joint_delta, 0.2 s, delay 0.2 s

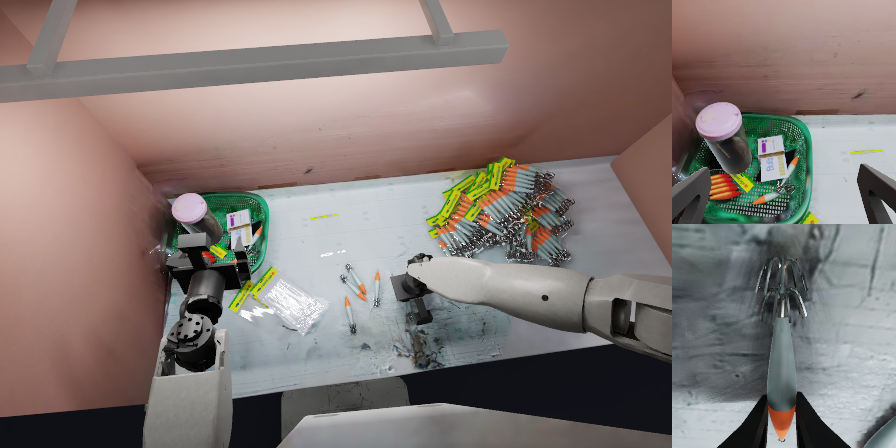R joints -35 -39 90 77 74 31 40, 395 -182 22, 0 0 -100, -13 99 0, 17. L joints -32 3 4 -126 3 27 -1, 436 258 370, 92 4 -39, 4 -100 -2, 90. Torso joints -49. Base. Head -6 66. Camera 167 52 977, 44 -5 -90, -8 -100 1

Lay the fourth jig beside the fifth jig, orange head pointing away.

R510503489498508501500518 L500500500500500500500499
